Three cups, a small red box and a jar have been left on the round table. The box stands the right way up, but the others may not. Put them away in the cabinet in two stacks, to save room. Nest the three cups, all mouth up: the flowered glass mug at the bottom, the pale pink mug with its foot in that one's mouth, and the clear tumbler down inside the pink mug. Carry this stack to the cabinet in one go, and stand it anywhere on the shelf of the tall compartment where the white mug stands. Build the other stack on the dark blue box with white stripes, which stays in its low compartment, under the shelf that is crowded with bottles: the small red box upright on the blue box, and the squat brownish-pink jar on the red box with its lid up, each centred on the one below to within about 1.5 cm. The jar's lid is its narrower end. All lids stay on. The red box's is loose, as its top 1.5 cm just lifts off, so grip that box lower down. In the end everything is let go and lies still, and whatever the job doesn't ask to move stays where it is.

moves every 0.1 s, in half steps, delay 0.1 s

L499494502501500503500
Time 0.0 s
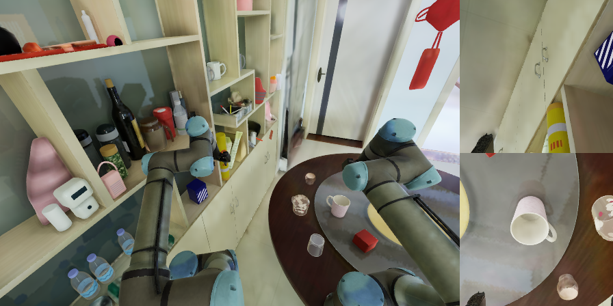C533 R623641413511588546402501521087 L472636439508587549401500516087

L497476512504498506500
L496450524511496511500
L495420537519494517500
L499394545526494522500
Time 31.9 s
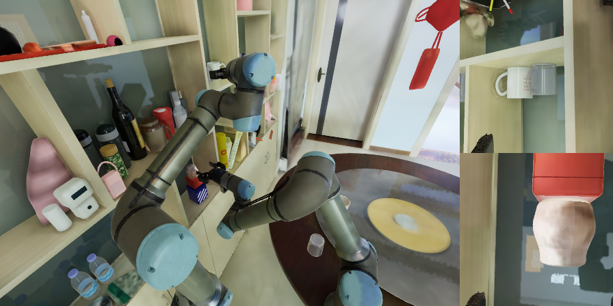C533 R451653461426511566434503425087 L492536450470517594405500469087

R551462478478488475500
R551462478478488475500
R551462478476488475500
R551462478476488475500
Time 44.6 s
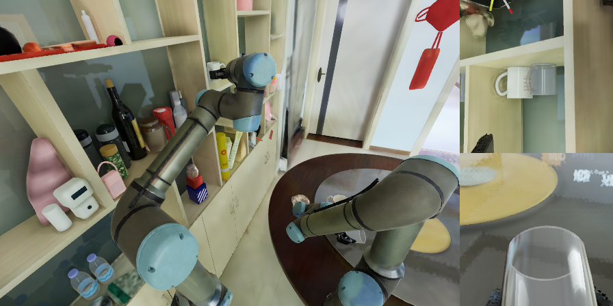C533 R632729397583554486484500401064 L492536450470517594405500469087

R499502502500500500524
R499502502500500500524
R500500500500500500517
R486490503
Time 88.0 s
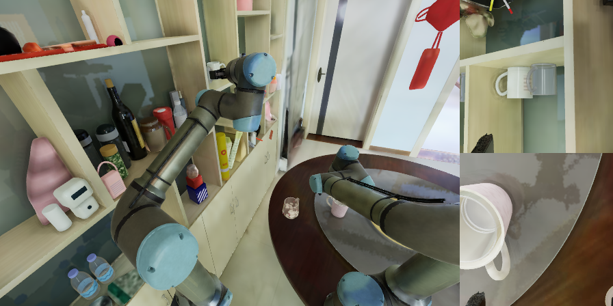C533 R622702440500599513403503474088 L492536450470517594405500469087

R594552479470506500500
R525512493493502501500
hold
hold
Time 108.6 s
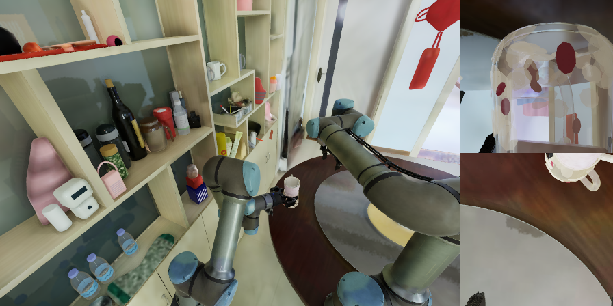C533 R613657449500600500472500596088 L570697453581525554445500583079

L478372527501466498490
L473372532500466500490
L473372534501466498490
L469374537503466499490
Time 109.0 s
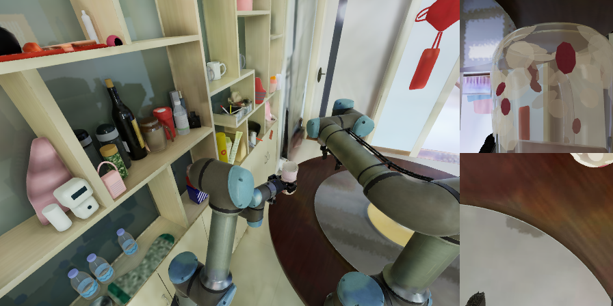C533 R613657449500600500472500596088 L565675458567525570428500569079

L467374536503466499490
L462376538502466501490
L462376538501466498490
L459378541501466498490
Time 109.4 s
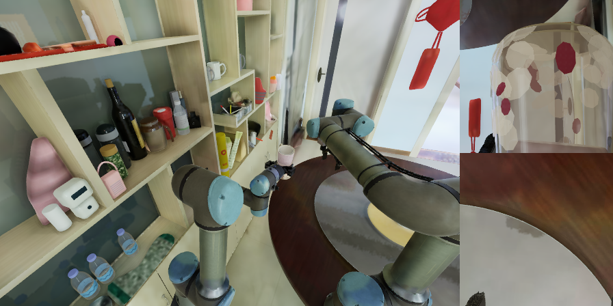C533 R613657449500600500472500596088 L560656465552525582416500554079

L459378541501466498490
L454378542502466501490
L453378539503466499490
L451380540503464499490
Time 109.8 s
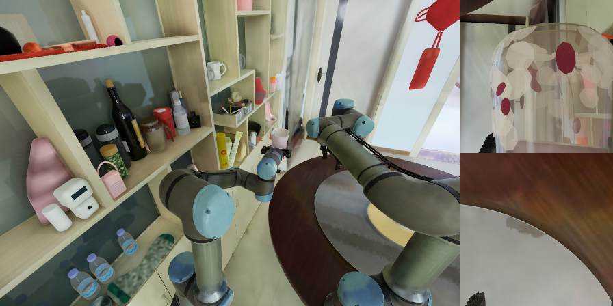C533 R613657449500600500472500596088 L551633474530525592405499531079

L448382541501464498490
L446384540501466498490
L444384541501466498490
L440386540503466499490
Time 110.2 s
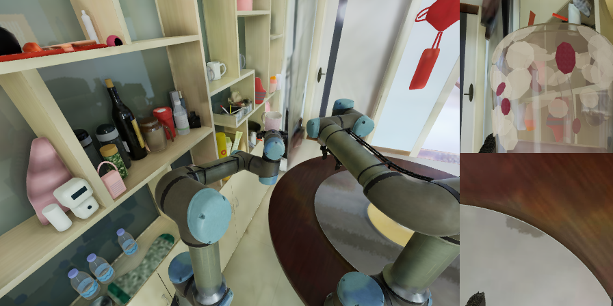C533 R613657449500600500472500596088 L541612482509525596400500509079

L437388541500464500490
L435392542500466500490
L435392542501466498490
L431394540503466499490
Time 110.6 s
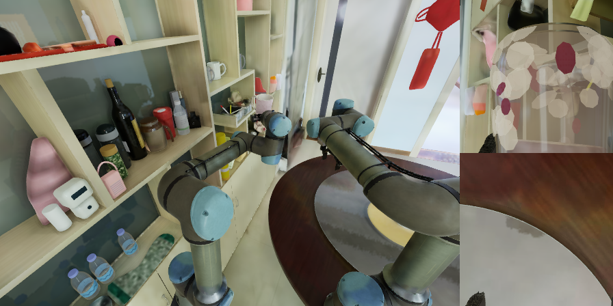C533 R613657449500600500472500596088 L531595489490525596401499490079

L431396540500464500490
L427396539500464500490
L425398538500464500490
L423400535503466499490
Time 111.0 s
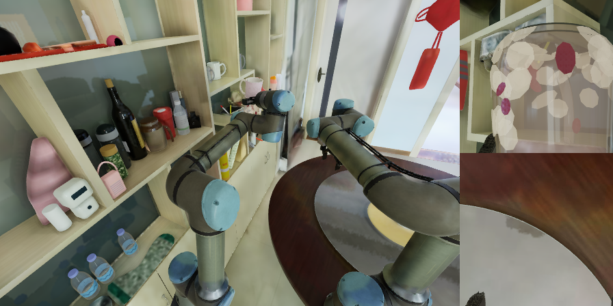C533 R613657449500600500472500596088 L517574497466525591406499465079

L420402536502466501490
L417406532500466500490
L415406532500464500490
L417412528501466498490
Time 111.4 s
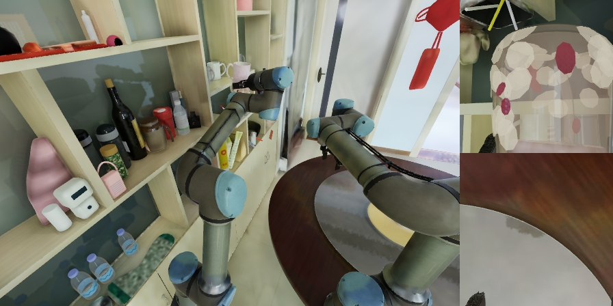C533 R613657449500600500472500596088 L502556503447525581416499445079

L419418527503468499490
L436438519500476500490
L449452513500482500490
L474476504500490500490
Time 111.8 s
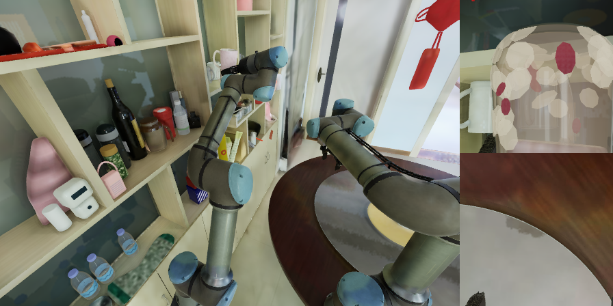C533 R613657449500600500472500596088 L491545507435524572426500433079

L487488501
hold
hold
hold
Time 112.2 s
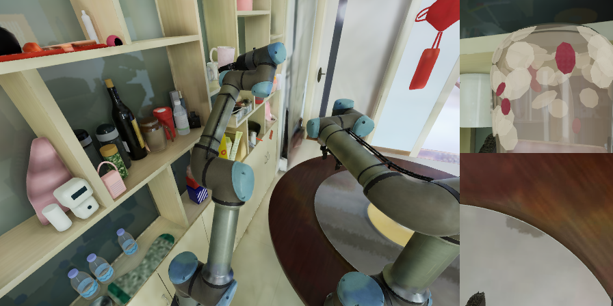C533 R613657449500600500472500596088 L488543508433524570428500431079

L479500524
L430504579
L382506626
L384506616
L436502560
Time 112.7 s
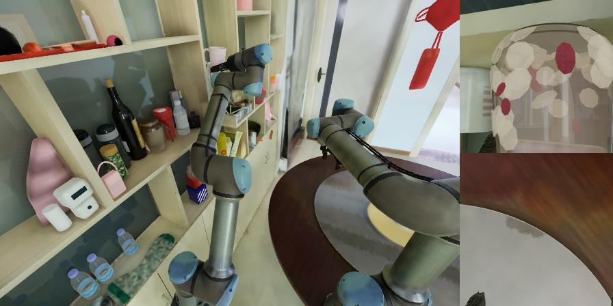C533 R613657449500600500472500596088 L475544522433524570428500431079

L482500516
hold
hold
hold
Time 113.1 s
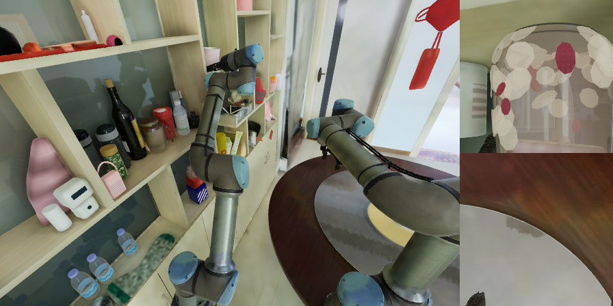C533 R613657449500600500472500596088 L470544527433524570428500431079

hold
L498500499
L497502501
L497502503
L494498500
L493498501
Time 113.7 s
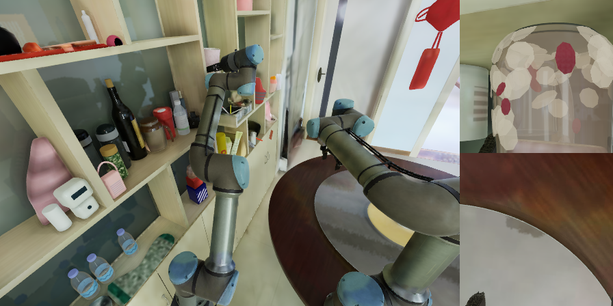C533 R613657449500600500472500596088 L470544528433524570428500431079

L493500501
L493498501
L495502502
L495498502
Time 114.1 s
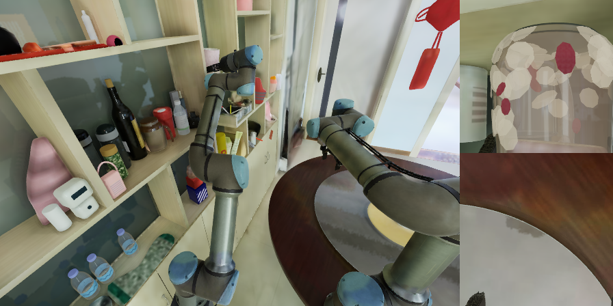C533 R613657449500600500472500596088 L469545528433524570428500431079

L496498500
L496498498
L497504501
L496500498
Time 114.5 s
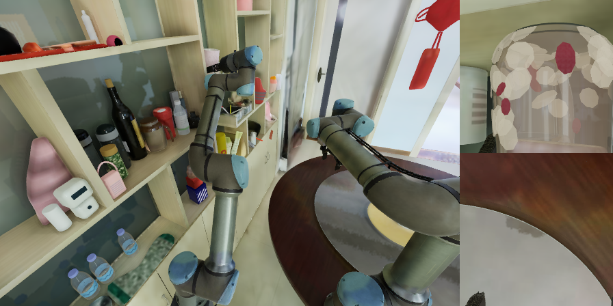C533 R613657449500600500472500596088 L469546529433524570428499431079

L495498496
L497500497
L497500497
L498502499
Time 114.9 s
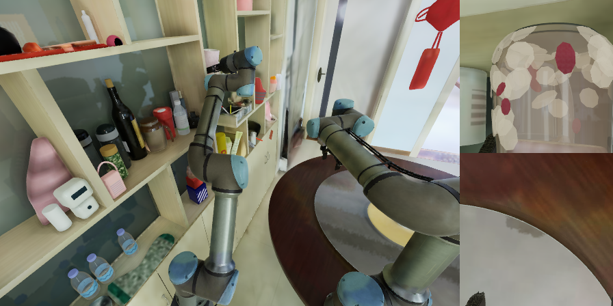C533 R613657449500600500472500596088 L469546528433524570428500431079

L498502499
L498504499
L500500500
hold
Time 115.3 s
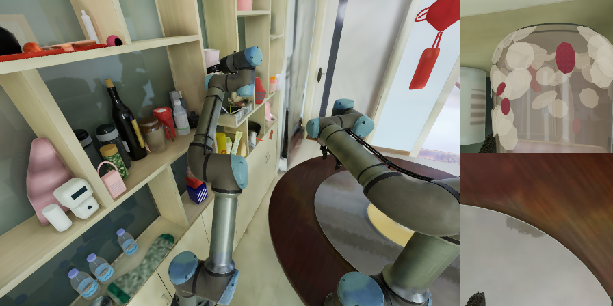C533 R613657449500600500472500596088 L469546528433524570428500431079

hold
hold
hold
L500500500500500500514
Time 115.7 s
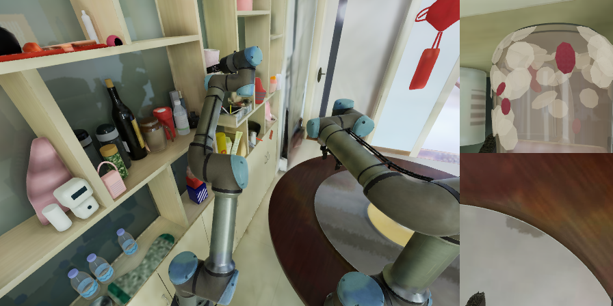C533 R613657449500600500472500596088 L469546528433524570428500431079

L500500500500500500509
L500500500500500500509
L500500500500500500505
hold
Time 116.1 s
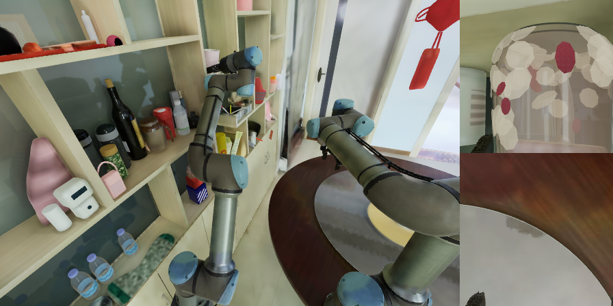C533 R613657449500600500472500596088 L469546528433524570428500430087

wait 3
L534502471
L606504403499500497500
L661500340
L639494344502500501500
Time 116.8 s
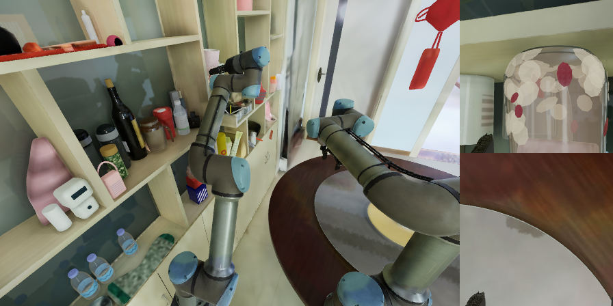C533 R613657449500600500472500596088 L485547514433525570428500430087

L568494416
L516500476
hold
hold
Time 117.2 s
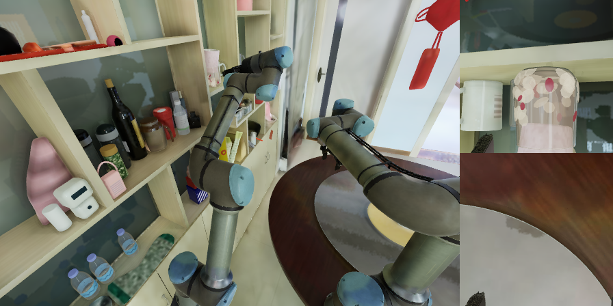C533 R613657449500600500472500596088 L493546503432524570428500430087

hold
hold
hold
hold
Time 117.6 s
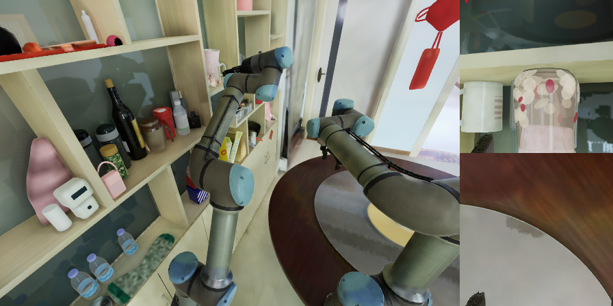C533 R613657449500600500472500596088 L493546503432524570428500430087

hold
hold
hold
hold
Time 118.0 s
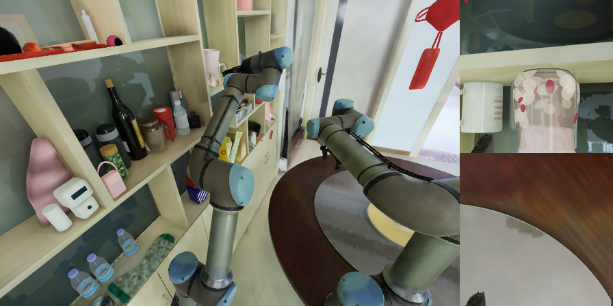C533 R613657449500600500472500596088 L493546503432524570428500430087

hold
hold
hold
hold
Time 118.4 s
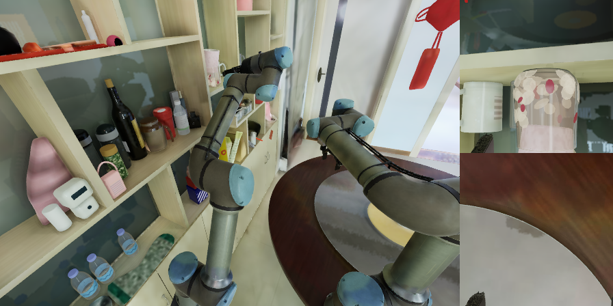C533 R613657449500600500472500596088 L493546503432524570428500430087

done
